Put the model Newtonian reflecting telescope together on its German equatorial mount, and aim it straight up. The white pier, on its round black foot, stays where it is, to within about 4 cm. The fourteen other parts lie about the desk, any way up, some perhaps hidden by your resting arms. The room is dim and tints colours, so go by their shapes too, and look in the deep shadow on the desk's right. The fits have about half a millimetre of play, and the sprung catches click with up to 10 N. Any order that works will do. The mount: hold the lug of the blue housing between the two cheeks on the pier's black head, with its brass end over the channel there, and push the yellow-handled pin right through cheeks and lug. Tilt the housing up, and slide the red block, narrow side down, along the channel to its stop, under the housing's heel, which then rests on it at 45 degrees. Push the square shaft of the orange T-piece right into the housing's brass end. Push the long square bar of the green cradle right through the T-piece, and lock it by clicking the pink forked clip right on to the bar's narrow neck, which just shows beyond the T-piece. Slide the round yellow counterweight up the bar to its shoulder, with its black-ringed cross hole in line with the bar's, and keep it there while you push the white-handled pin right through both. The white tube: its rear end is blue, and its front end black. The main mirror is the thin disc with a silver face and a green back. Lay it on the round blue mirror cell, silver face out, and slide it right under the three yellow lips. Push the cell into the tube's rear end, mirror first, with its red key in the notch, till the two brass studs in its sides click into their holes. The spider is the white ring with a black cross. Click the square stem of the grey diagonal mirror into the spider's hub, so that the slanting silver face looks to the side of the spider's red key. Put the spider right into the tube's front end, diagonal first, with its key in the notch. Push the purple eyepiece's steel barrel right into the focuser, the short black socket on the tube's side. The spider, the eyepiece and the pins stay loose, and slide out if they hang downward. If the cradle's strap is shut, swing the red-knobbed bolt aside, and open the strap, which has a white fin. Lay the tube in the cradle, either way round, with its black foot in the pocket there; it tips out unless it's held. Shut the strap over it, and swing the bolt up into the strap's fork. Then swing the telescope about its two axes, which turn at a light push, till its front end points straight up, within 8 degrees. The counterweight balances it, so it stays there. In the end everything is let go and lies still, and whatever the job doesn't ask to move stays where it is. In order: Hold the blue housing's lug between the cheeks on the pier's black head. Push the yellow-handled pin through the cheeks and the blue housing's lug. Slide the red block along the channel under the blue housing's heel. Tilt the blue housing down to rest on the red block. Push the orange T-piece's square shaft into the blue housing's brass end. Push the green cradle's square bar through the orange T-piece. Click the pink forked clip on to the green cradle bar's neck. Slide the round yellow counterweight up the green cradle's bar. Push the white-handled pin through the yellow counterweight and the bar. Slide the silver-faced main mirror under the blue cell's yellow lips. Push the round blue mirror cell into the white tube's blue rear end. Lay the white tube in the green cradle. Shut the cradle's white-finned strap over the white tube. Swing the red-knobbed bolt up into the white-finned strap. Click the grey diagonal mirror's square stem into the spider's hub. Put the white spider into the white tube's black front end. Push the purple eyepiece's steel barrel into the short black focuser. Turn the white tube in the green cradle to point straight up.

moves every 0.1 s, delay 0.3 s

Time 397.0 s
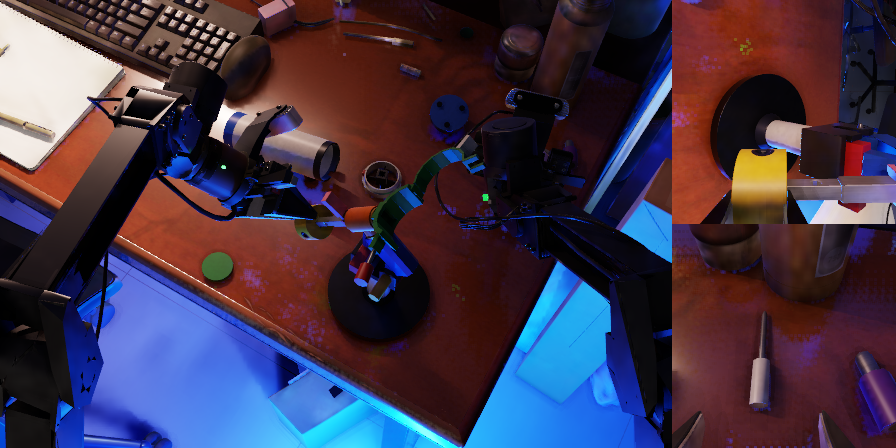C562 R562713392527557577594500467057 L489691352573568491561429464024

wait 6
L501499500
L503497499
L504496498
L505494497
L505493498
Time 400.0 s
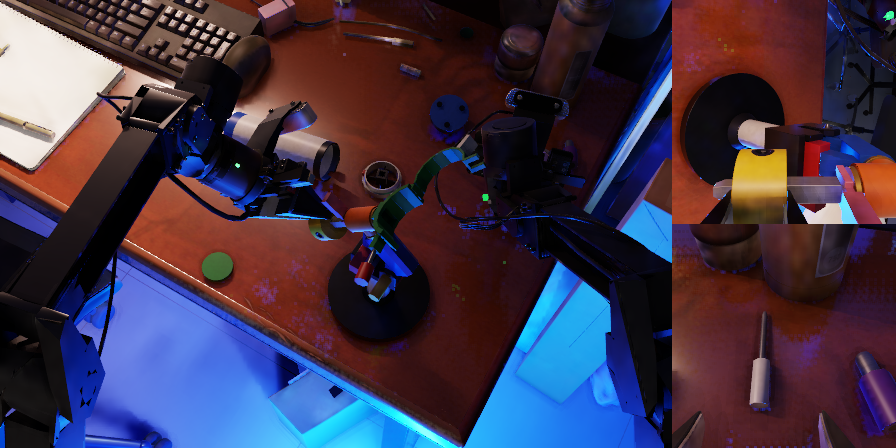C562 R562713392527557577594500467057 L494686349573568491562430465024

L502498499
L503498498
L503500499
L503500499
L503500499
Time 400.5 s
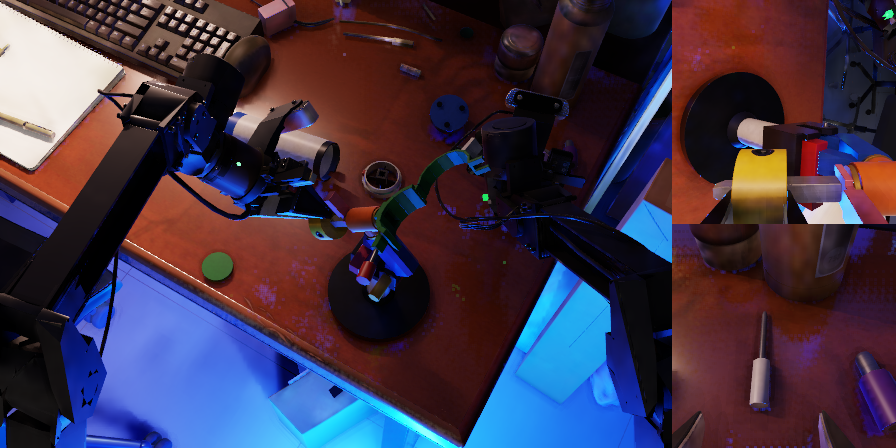C562 R562713392527557577594500467057 L494685349572569491563431465024

L503500499
L503500499
L503500499
L503500499
L503499499
L502499499
L502499499
L502500499
L502500499
L502499499
R500503503500500499471 L502500499
R500507506500501499471
R500509508500501499484 L501501499
R501508508
R502506509
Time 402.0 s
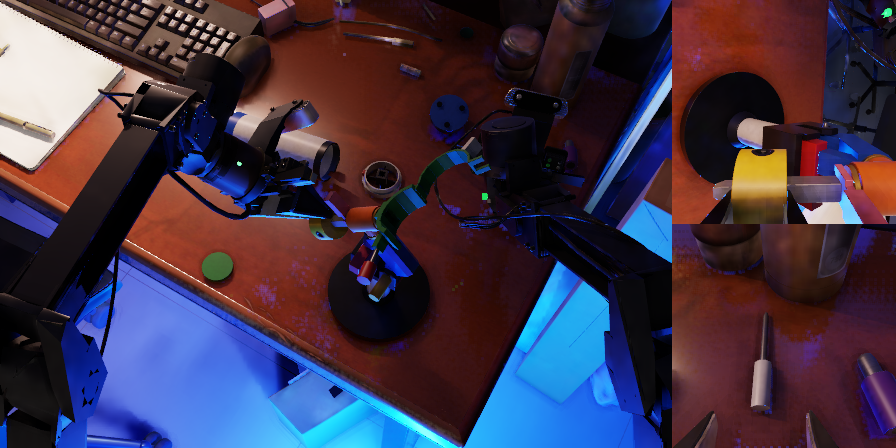C562 R562714393527557577594500467031 L494685349572569491563431465024

R504505509
R504503506
R504502505
R503502506
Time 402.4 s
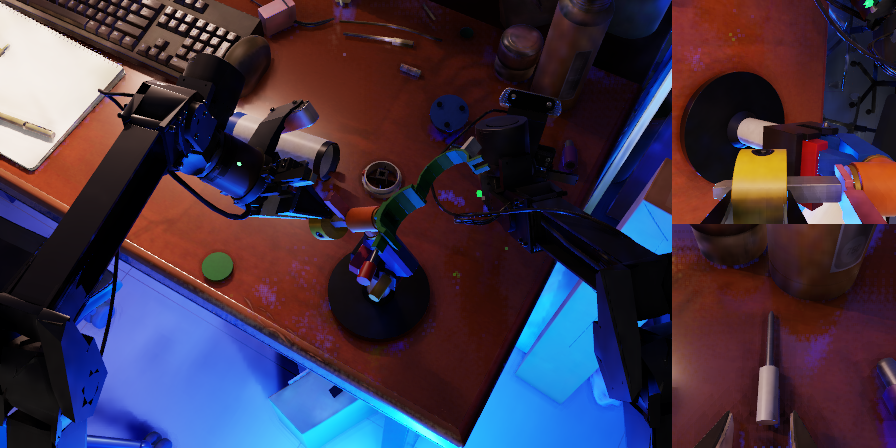C562 R562717395528557577594499467029 L494685349572569491563431465024

R503502507
R503503506
R502503506
R502502504
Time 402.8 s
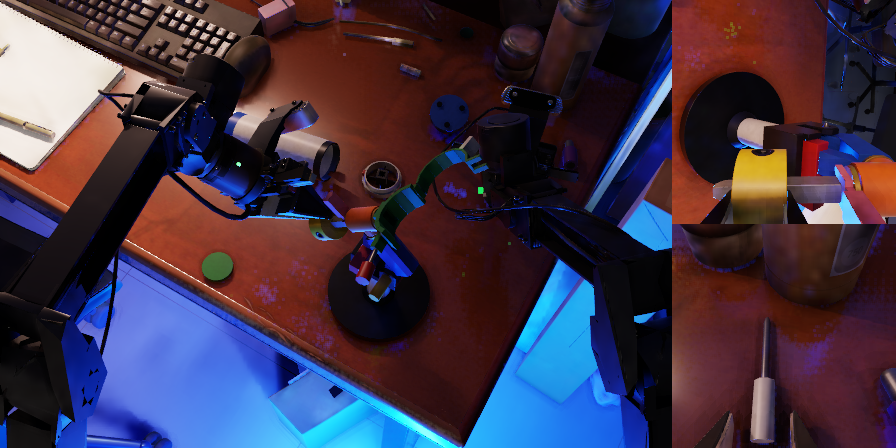C562 R563718398529557577594499466029 L494685349572569491562430465024

R502500502
hold
hold
hold
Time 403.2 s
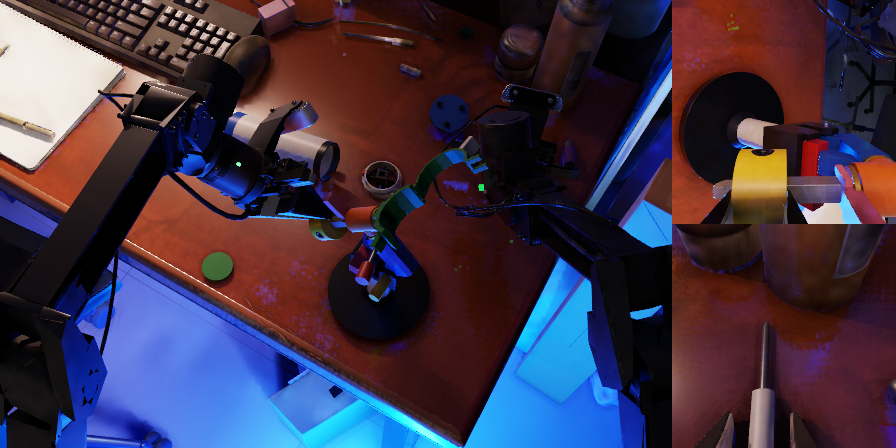C562 R563719399528557577594499466029 L494685349572568491562430465024

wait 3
R500500501500501499470
R500500500500501499470
R500501499499501499485
R500502498499500500490
R500502498499500500490
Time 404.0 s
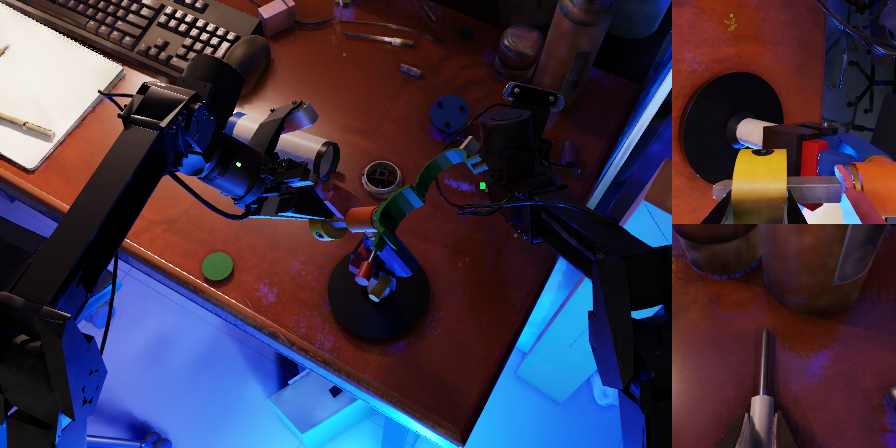C562 R564719400529557577594499466010 L494685349572568491562430465024

R500502498499500500490
R500502498
R500502498
R500502498
R500502498
R500502499
R500502499
R500502499
R500502499
R500501499
R500496499
R500491499
R502478491498500499490
R504465485498500500490
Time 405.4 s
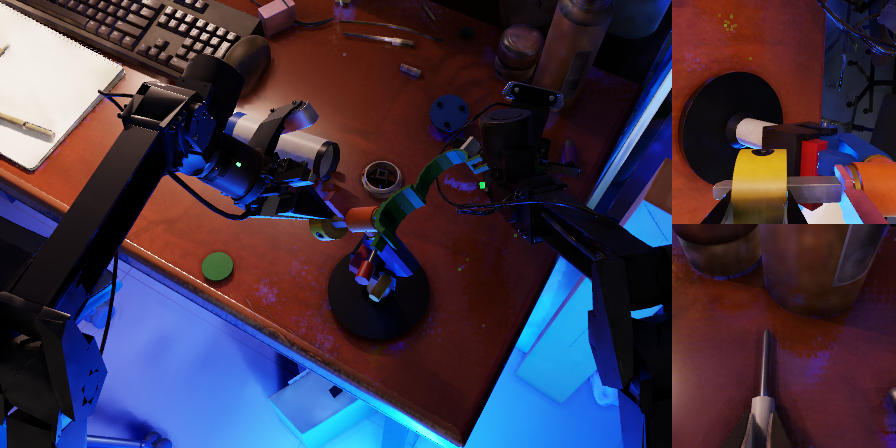C562 R564719400529557577594499466010 L494685349573568491562430465024

R507467476497499500490
R509480469494499500490
R511489465492499500490
R507492478496500500490
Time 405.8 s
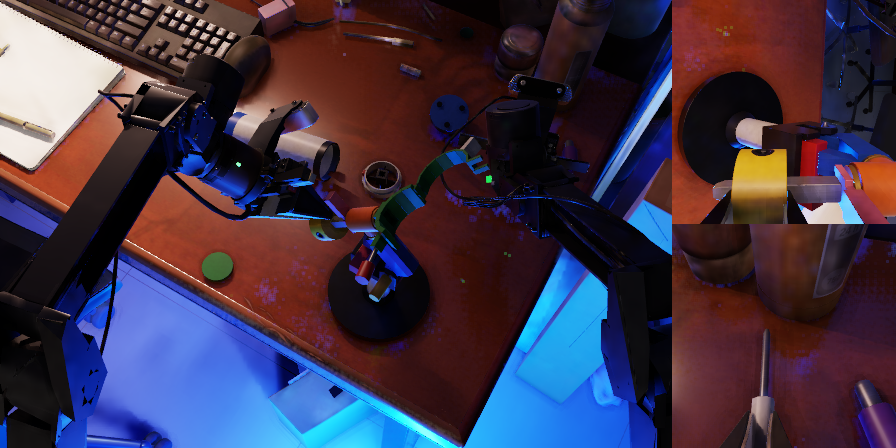C562 R565709394528559575594497467010 L494685349573568491562430465024

R506490479497500501490
R507490471495500501490
R509487465494500501490
R506491479497500501490
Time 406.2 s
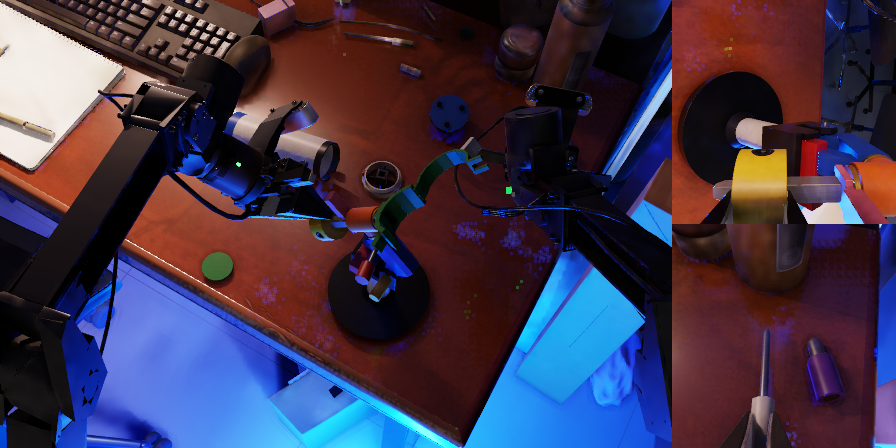C562 R567707383528566570595495468010 L494685349573568491562430465024

R500493478498500502490
R495492470
R493487465500501503490
R495491479
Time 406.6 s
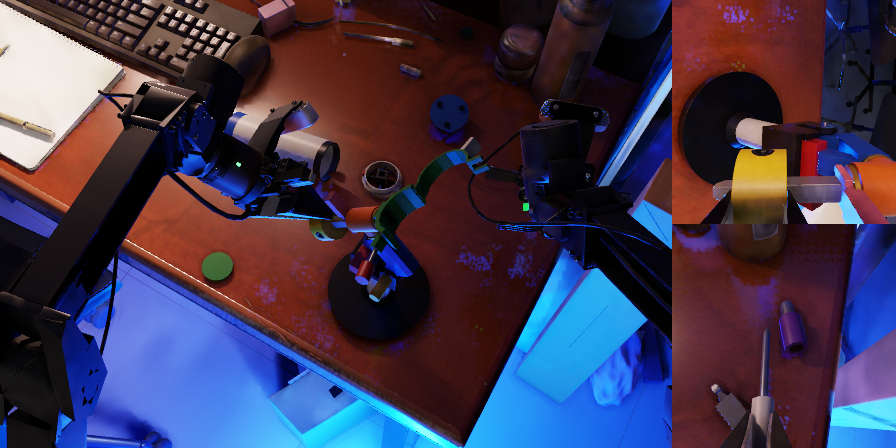C562 R569704372527570566595494469010 L494685349573568491562430465024

R493493480502502503490
R489492473503502504490
R485488471504502504490
R484488472505502505490
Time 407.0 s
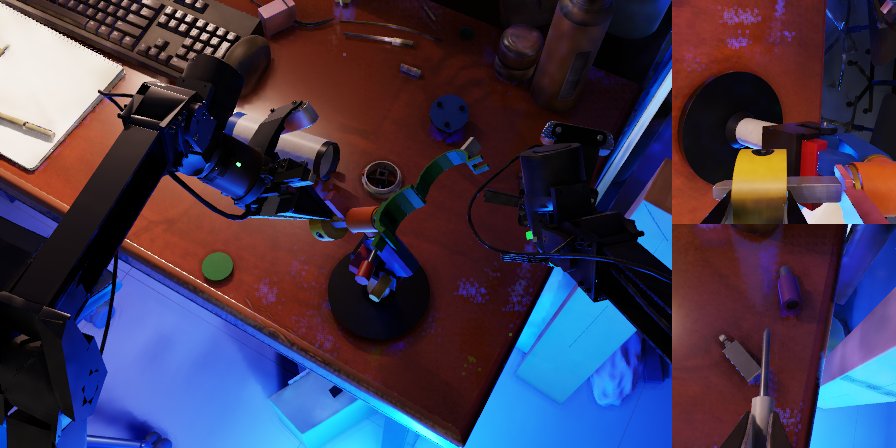C562 R566701362524571566595497469010 L494685349573568491562430465024

R482490471505501505490
R480490471506501506490
R488492483505501504490
R487492485505501505490
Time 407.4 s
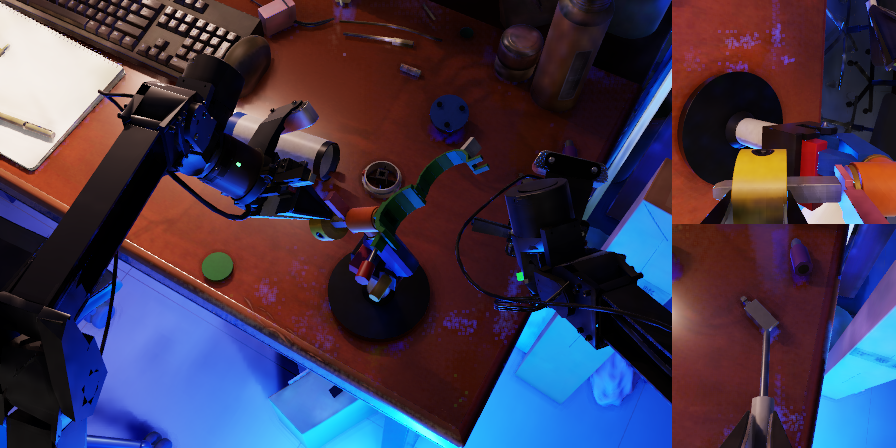C562 R559697350519570569595504469010 L494685349573568491562430465024

R481491480507501507490
R475489475508500508490
R485492485505501506490
R486492486505500507490
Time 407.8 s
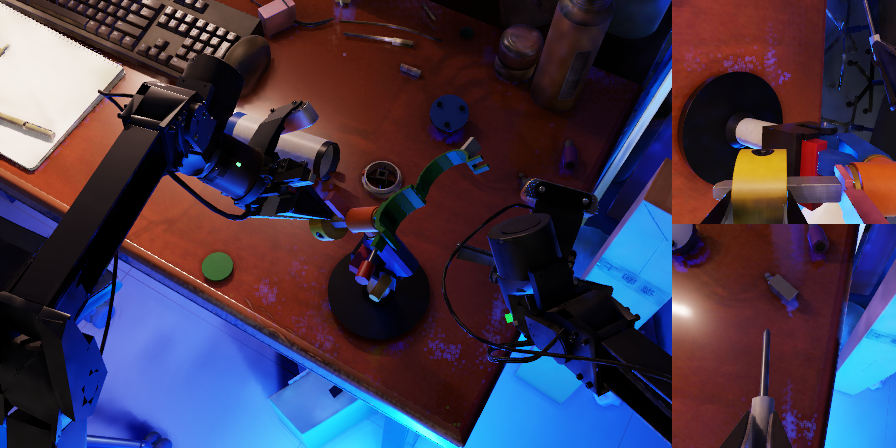C562 R551694341514567573595511471010 L494685349573568491562430465024

R480492480506499508490
R473490477508498510490
R484492487506500507490
R484492487505500508490
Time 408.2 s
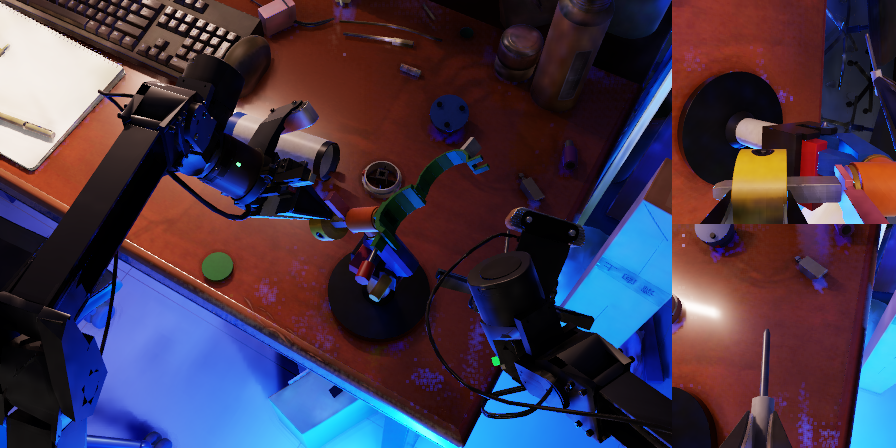C562 R543692333506563577595521475010 L494685349573568491562430465024

R479491482506499510490
R473490477506498512490
R483492487505500508490
R483493488505500509490
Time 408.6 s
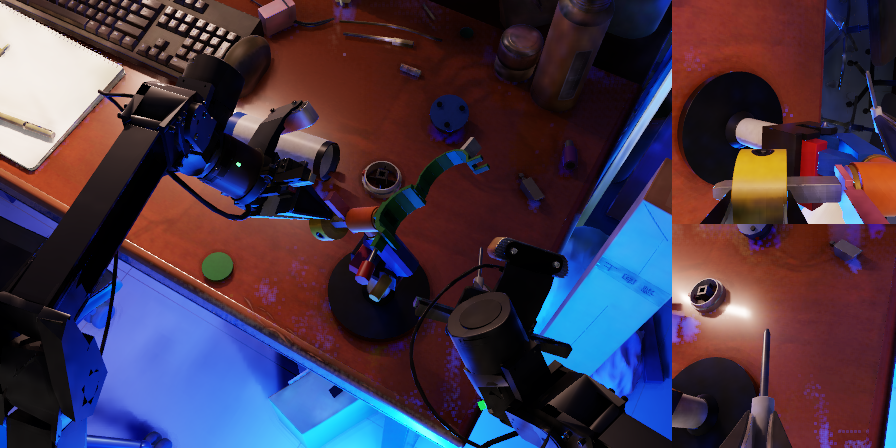C562 R534690326497558581593532481010 L494685349573568491562430465024

R478492483505500512490
R473490480505499514490
R473490482506499515490
R471490482506499517490
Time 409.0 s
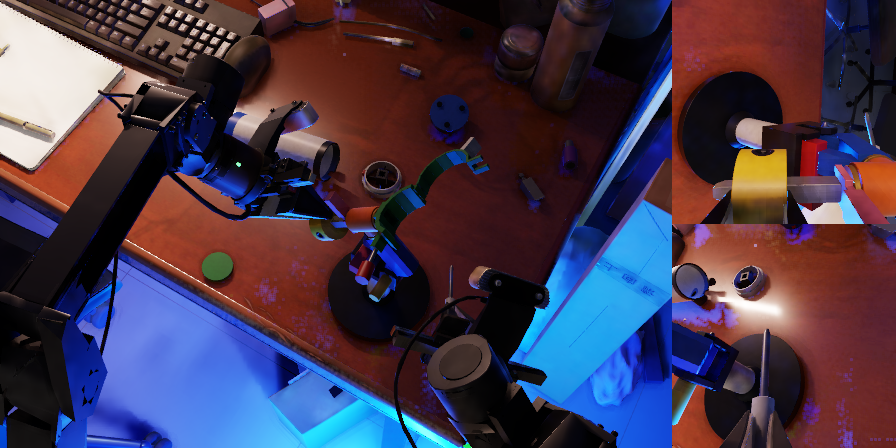C562 R525688319487553584589544486010 L494685349573568491562430465024

R475491485505500515490
R474491487504501516490
R471492486504502518490
R479493490503502515490
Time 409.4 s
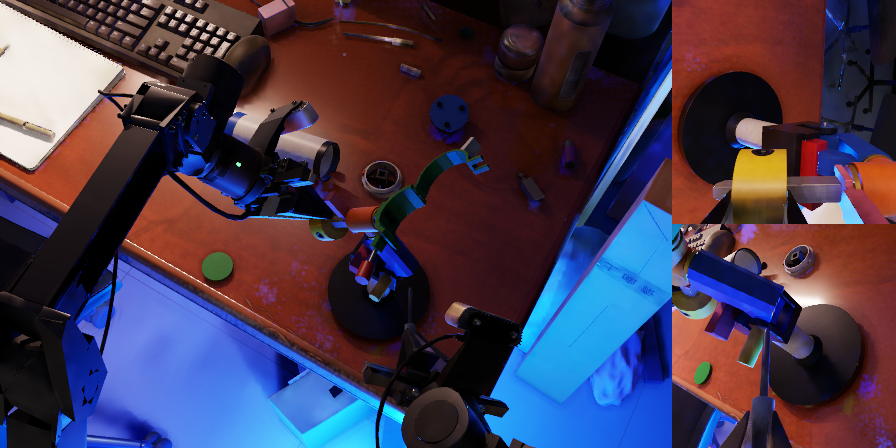C562 R515685313476545586581558492010 L494685349573568491562430465024

R479493494503504516490
R475494494504505519490
R471494496504506522490
R473493501504508523490
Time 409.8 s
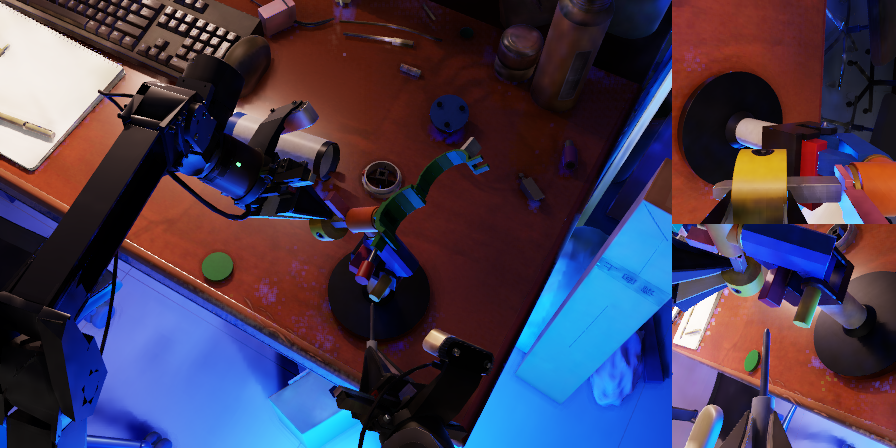C562 R505684308469535588568573495010 L494685349573568491562430465024

R477494507504511522490
R479494511505512522490
R483496516505513521490
R486498519505513520490
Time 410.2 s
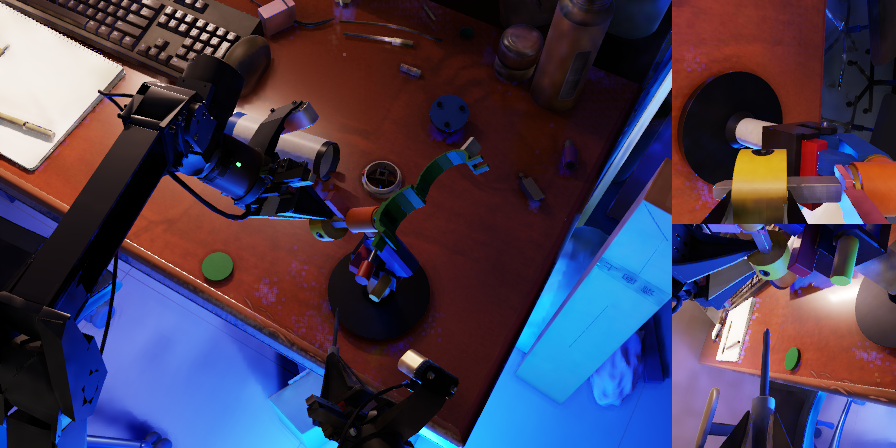C562 R494684308469523592548587494010 L494685349573568491562430465024

R488499521504514519490
R488499522504515519490
R489500522504514518490
R491501520504512517490
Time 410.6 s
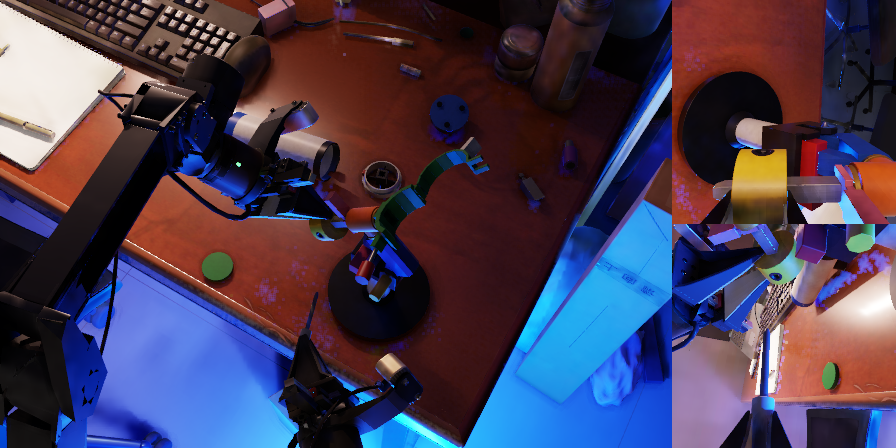C562 R488685313478513597529595494010 L494685349573568491562430465024

R495500515503509513490
R497499512502507510490
R498499512501506508490
R499501511501505506490
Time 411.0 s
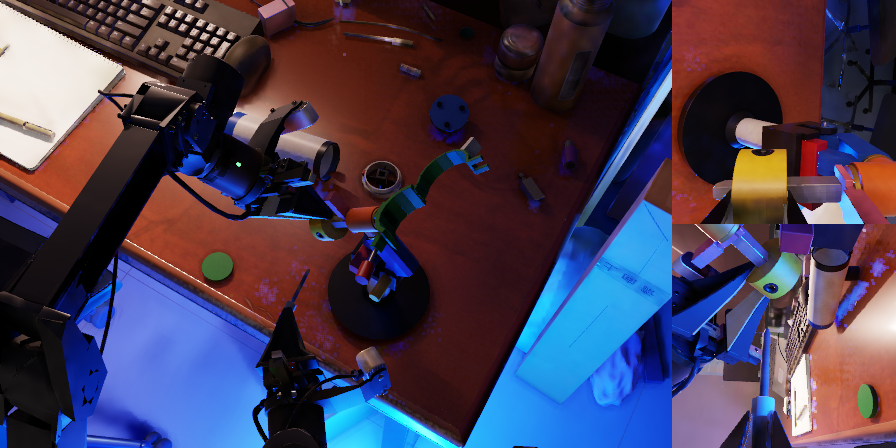C562 R483686322494504600508600497010 L494685349573568491562430465024

R499501509501504505490
R501501508501502504490
R503500507
R504499507
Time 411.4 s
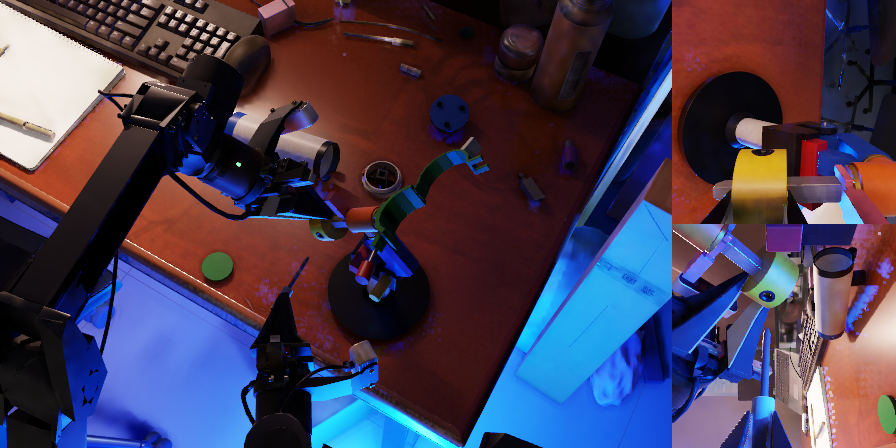C562 R482686326500502600500600498010 L494685349573568491562430465024

R503500507
R502500504
hold
hold
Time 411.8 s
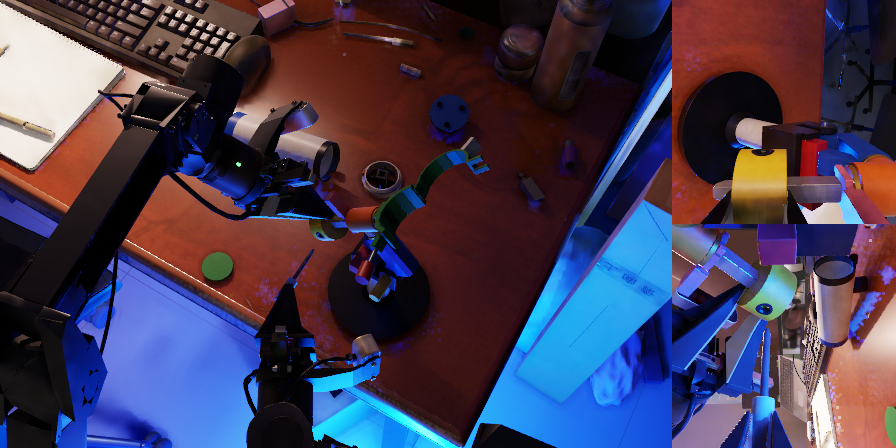C562 R484686329501502600499600498010 L494685349573568491562430465024

hold
hold
hold
hold
R500498502
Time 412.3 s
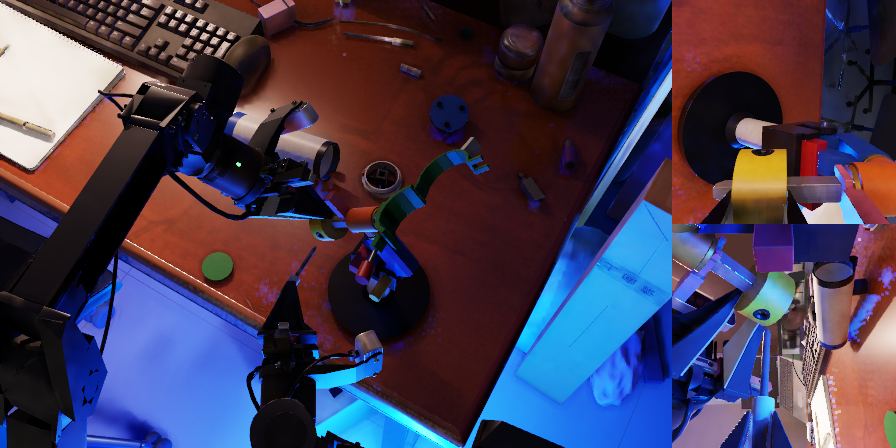C562 R484687329501502600498600499010 L494685349573568491562430465024

R501497503501501500490
R501497505
R501497505
R502500505
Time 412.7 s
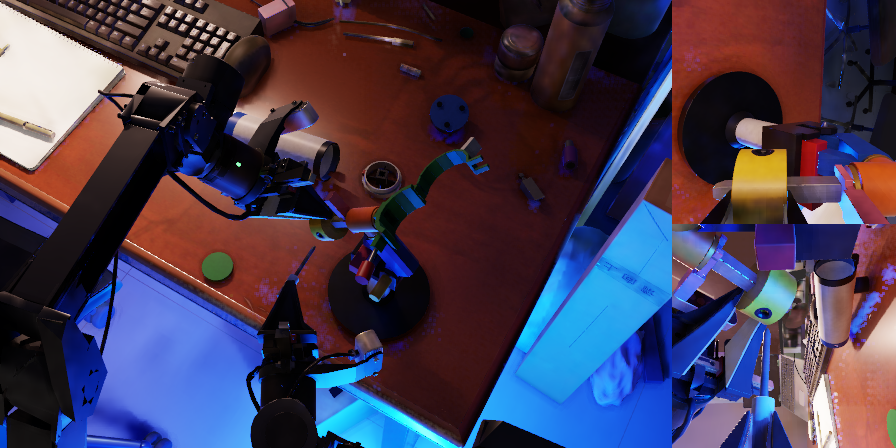C562 R484686330501501600498600499010 L494685349573568491562430465024

R502501505
R501501504
R500501502
hold
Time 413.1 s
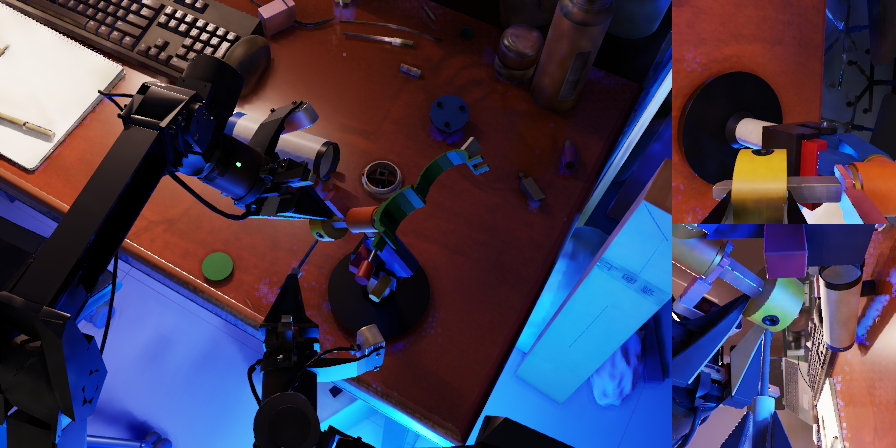C562 R485685331502500600497600500010 L494685349573568491562430465024

hold
R500502501
R500502501
R501503502501501499490
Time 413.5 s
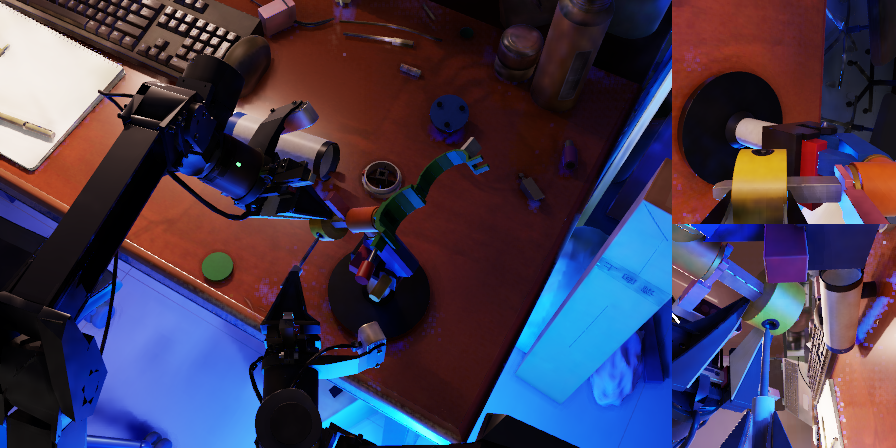C562 R485685332502500600497600500010 L494685349573568491562430465024

R501503502
R501502502
hold
R501501501
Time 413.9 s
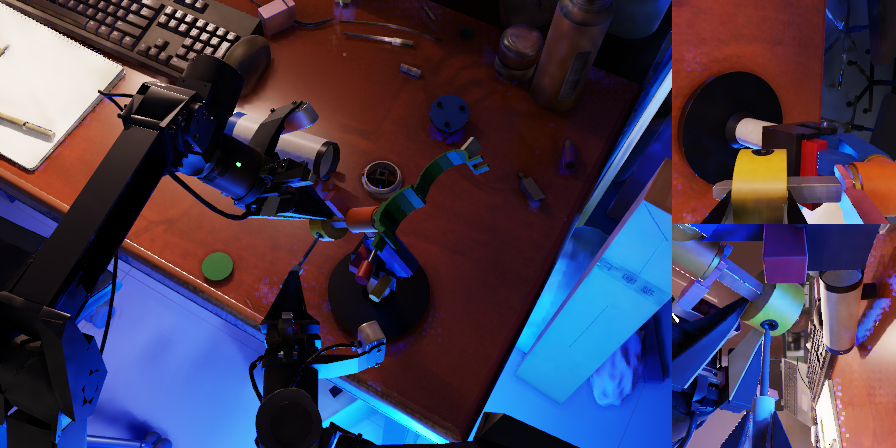C562 R485686332502500600498600500010 L494685349573568491562430465024

R502501502
R502501503
R502501503
R502501503
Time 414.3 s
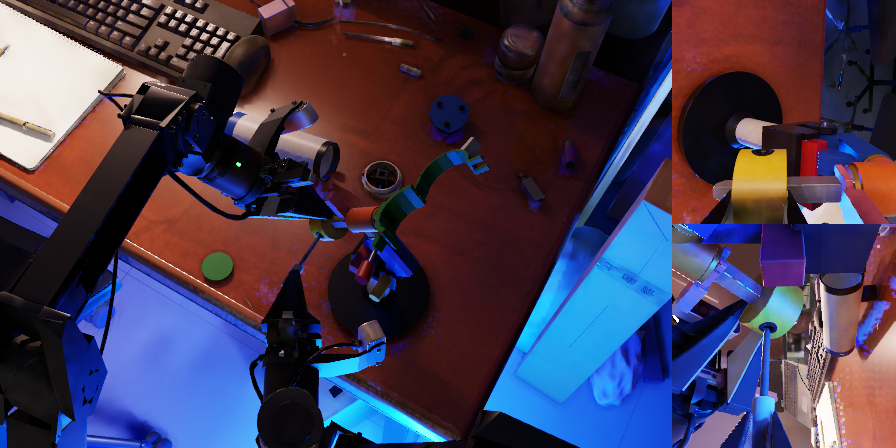C562 R486686332502500600498600501010 L494685349573568491562430465024

R502501504
R502501504
R502501504
R501501502
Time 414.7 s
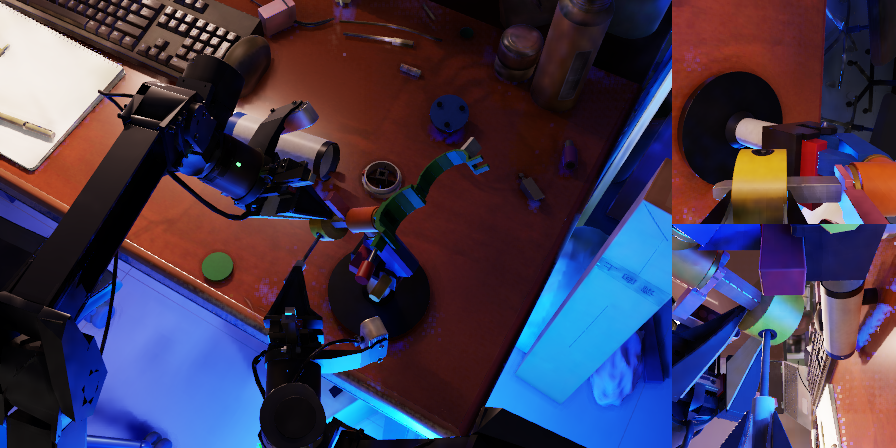C562 R486686334503499600498600501010 L494685349573568491562430465024

hold
hold
hold
R501501502
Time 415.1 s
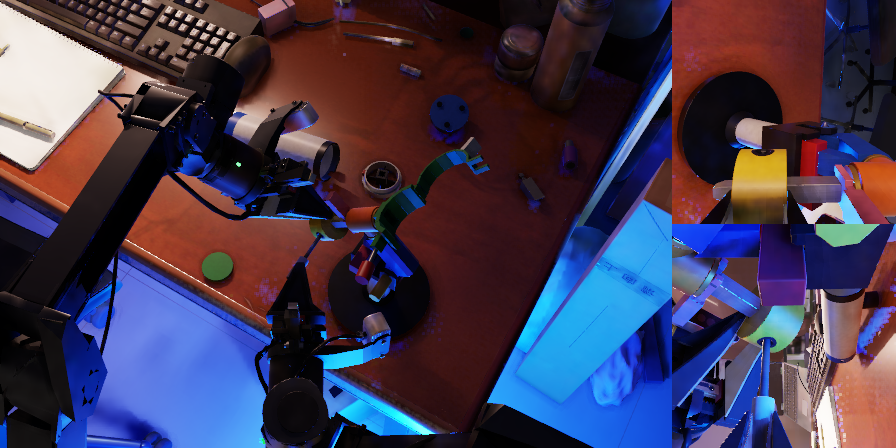C562 R487686335503499600498600501010 L494685349573568491562429465024

R502501503500500500490
R502501504499501499490
R502500504
R502501504
R502501503
R502500503
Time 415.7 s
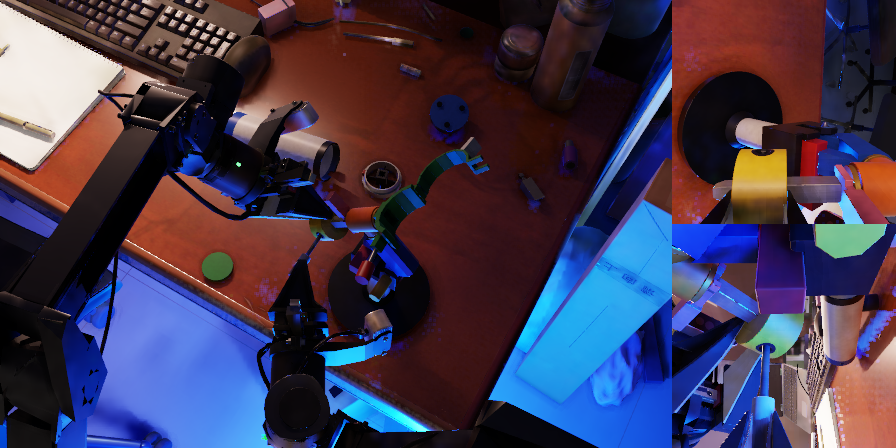C562 R488686336503500600499600500010 L494685349573568491562429465024

R501500503
R502501504
R502500505
R502500505
R503501505
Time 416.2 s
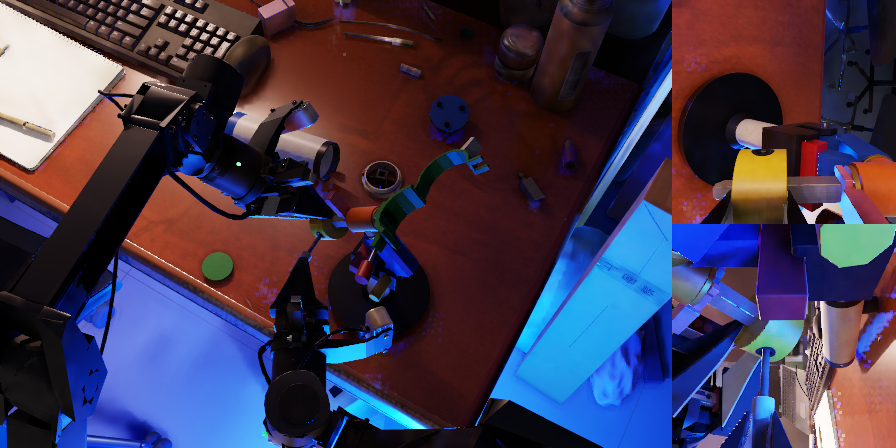C562 R488686336503500600499600500010 L494685349573568491561430464024

R503501505
R502500505
R502501504
R502501504
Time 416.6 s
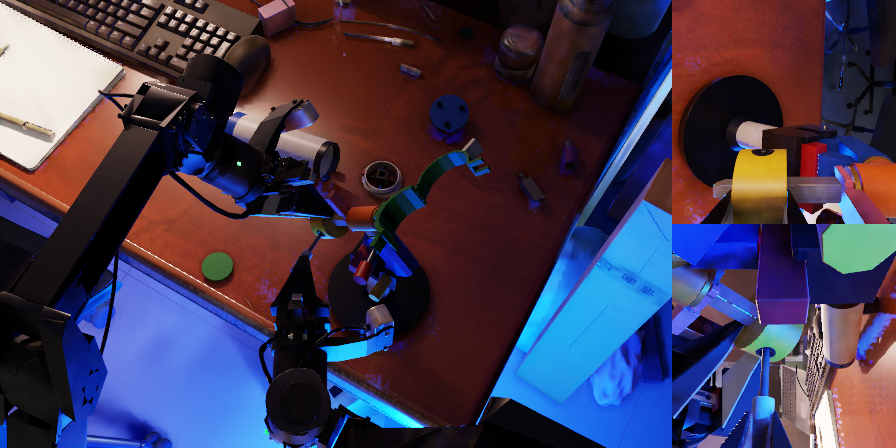C562 R488686337503500600499600500010 L494685350573568491561430464024

R502501504
R502501504
R502501504
R502500504
R502500504
R502501504
R502501504
R502500504
R502500504
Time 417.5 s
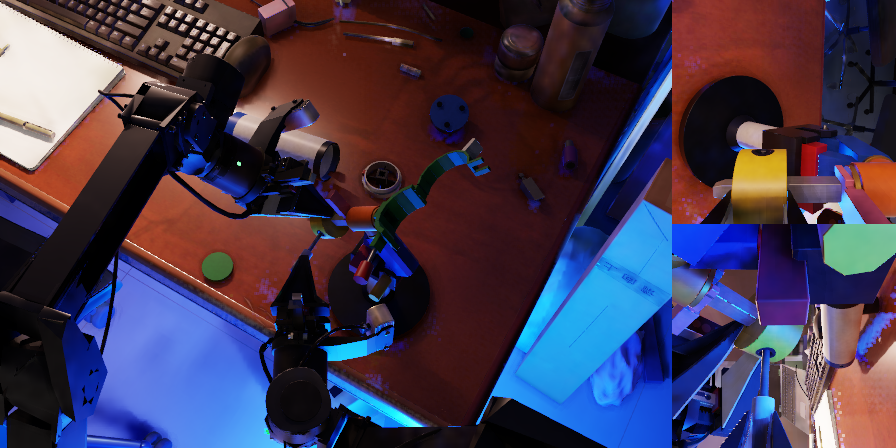C562 R488686337503500600499600500010 L494685349573568491561430464024

R501501502
R500501500
L499501499
R500502501 L499502499
R500502501 L499503500
R500503501 L499503500
R500503501 L499503500
R500502501 L499502500
L499502500
L499502500
R500501501 L499502500
L499502500
L499502500
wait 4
R501501502
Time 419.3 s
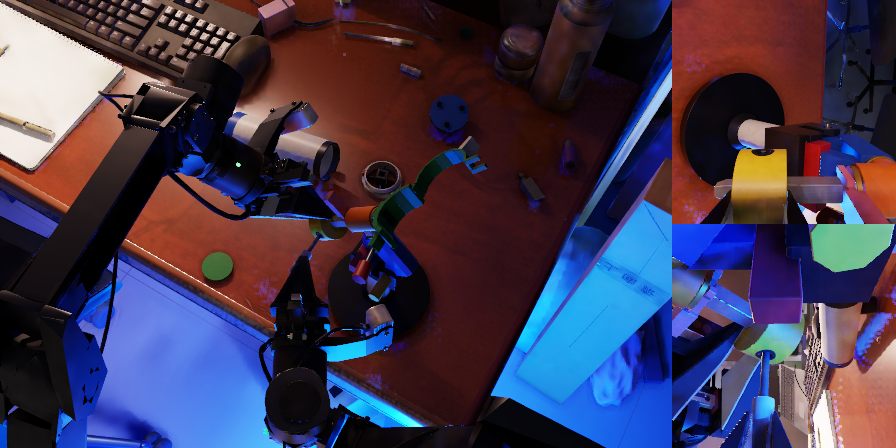C562 R488687337503500600499600500010 L494686349573568491561430464024

R502501503
R502500503
R502500503
R502501502500500499490
R502501502
R502501503
R502501503
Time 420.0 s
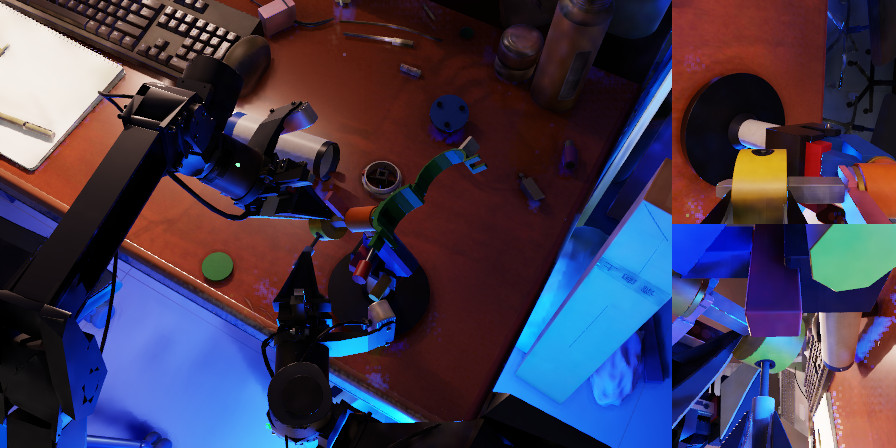C562 R489687338503500600499600500010 L494686349573568491561430464024

R502501501
hold
hold
R500501498
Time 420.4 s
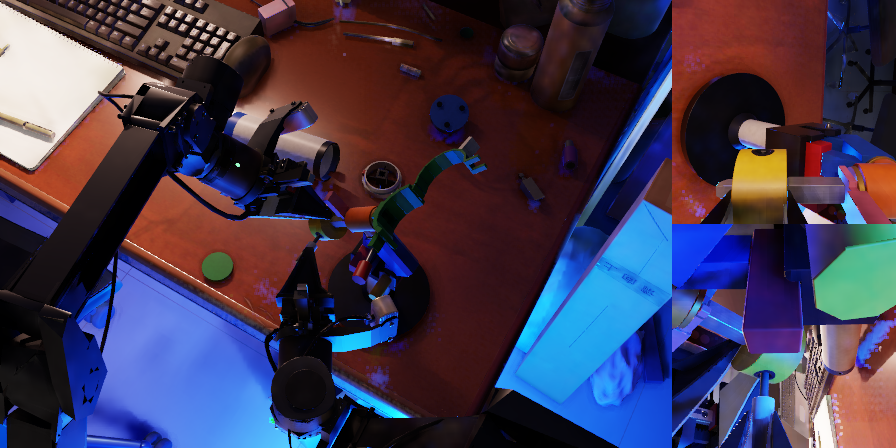C562 R489687340503500600499600500010 L494686349573568491561430464024

R500501498
R500500498
R500500498
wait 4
R501501501
R502500504
R503500505
R503501506
R503501506
R503501506
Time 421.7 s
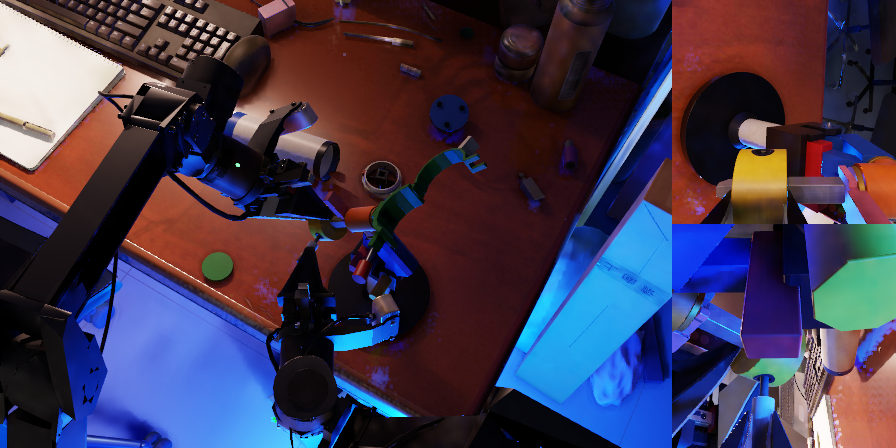C562 R490687340503500600500600500010 L494686349573568491561429465024

R503500507
R504500507
R503500505
R502500503
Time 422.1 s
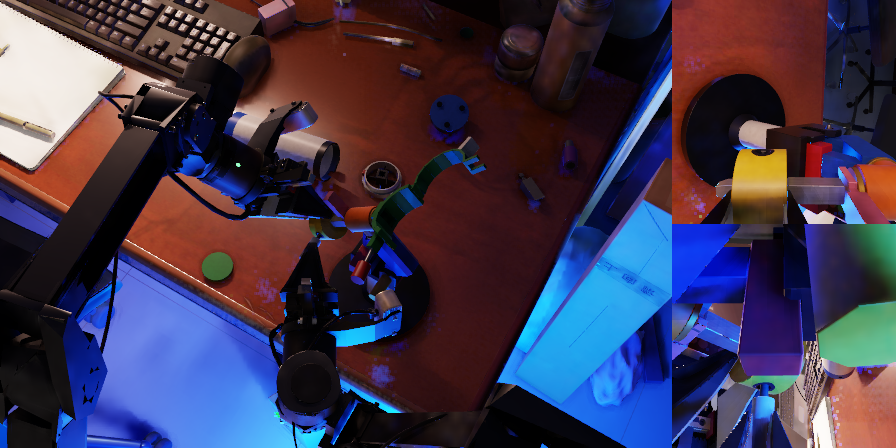C562 R491687342503500600500600500010 L494686350573568491561430464024

R501500502
R501500502
R501500502
hold
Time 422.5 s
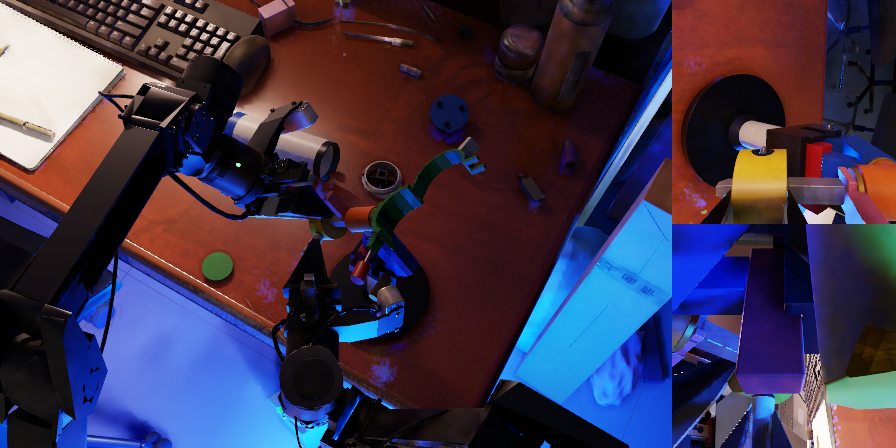C562 R491687343503500600500600500010 L494686350573568491561430464024

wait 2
R501501503
R502501505500500499490
R502500506
R502500507
R502500506 L499500498
R502500505 L499500497
R502501504 L499500497
R502501504 L499500497
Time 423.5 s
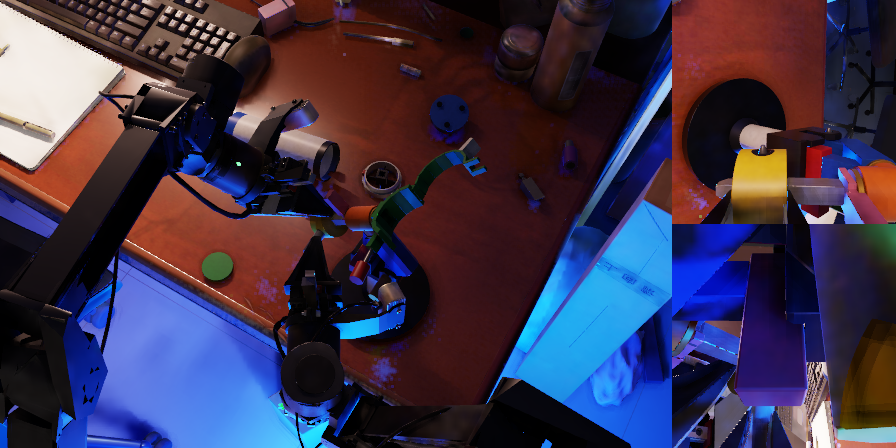C562 R491687343503500600501600500010 L494686350573568492561430463024

R502501504 L499500496
R502500504 L499500496
R502500504 L499500496
R501501504 L498500496
R501501504 L499500496
R502500504 L499500496
R502500504 L499500496
R501500504 L499500496
R501500504 L498500496
R501501502500500499514 L499500496
R500501501500500499513 L499500496
R499500500500501499509 L499500497
R498499497
R499500497
R500500497
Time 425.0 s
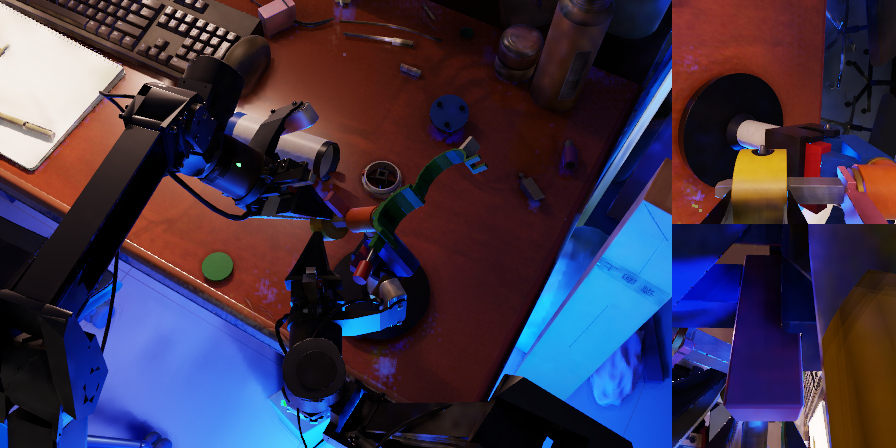C562 R492687344502501600502600499022 L494686349573568490561429465024

R500500497
R500500497
R500500497
R500500497
hold
L499501502
L499501501
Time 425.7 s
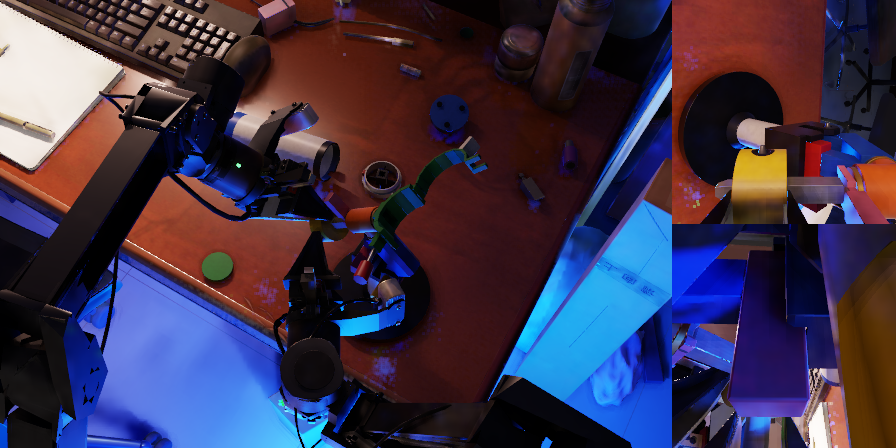C562 R491687344503501600502600499022 L494686349573568490561429465024

hold
L499501502
L499501502
L499501502
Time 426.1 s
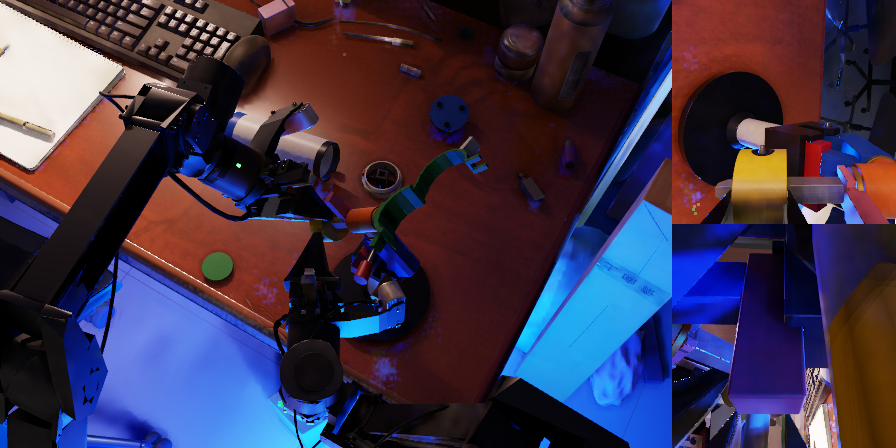C562 R492687344504501600502600499022 L494686349573568490561429465024

L499501502
L499501502
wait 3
L500501501500500501514
L500501501500500501511
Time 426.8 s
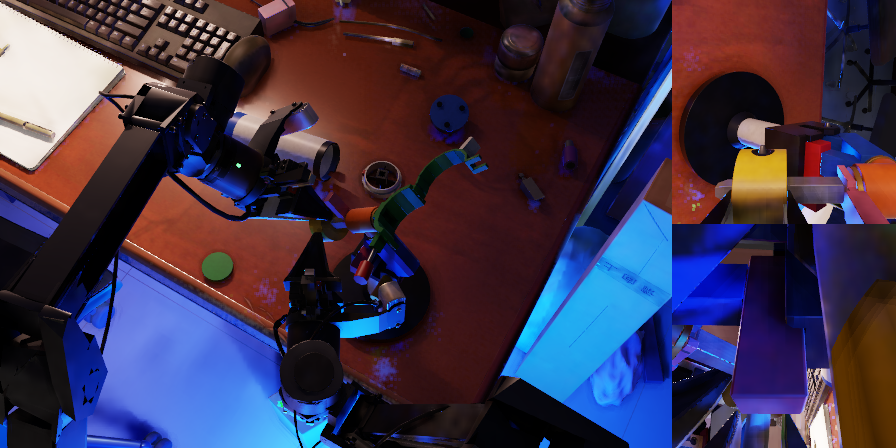C562 R492687344504500600502600500022 L494686349573568490562429465024

L500501501500500500509
L497503503
L497503503
L497503503
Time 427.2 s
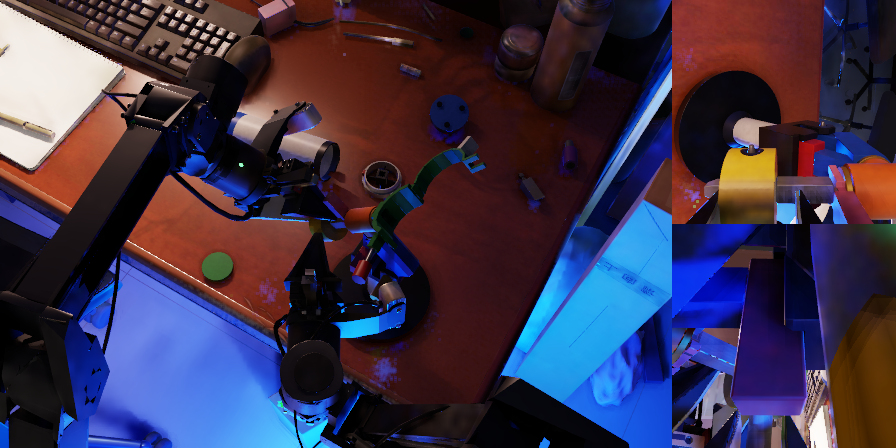C562 R492687344504500600502600499022 L495685348573568490561429465035

L497503503
L497503503
L497502503
L497502502
L497502502
L497502502
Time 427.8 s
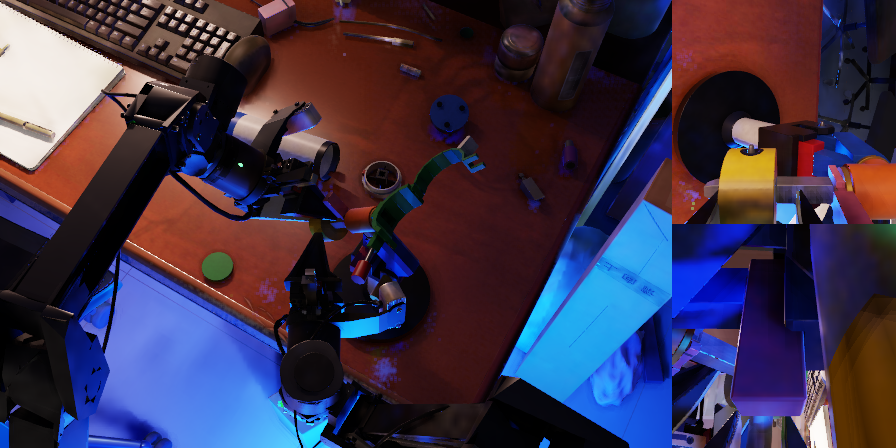C562 R492687344504500600502600499022 L495685349573567489561428465035

L497502503
L497502503
L497502503
R499500493500499500538 L493498503
R499500485500499500538 L490495503
R496500472500498498523 L487491503
R495499465500498496505 L485489504
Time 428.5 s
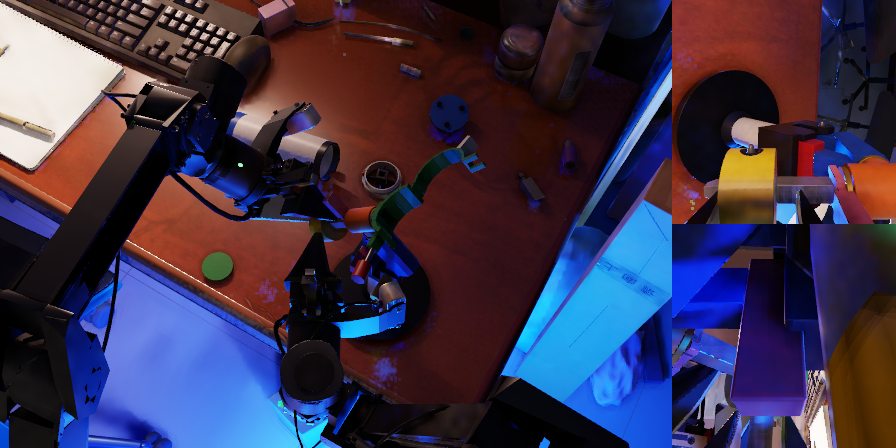C562 R492688343504501600502600499036 L494685348573567489560428465035

R496500469500498495500 L486490503
R492502472501496491500 L481484501502500501500
R488505472501493486500 L473480500503499503500
R487506476501493485500 L474476492507500502500
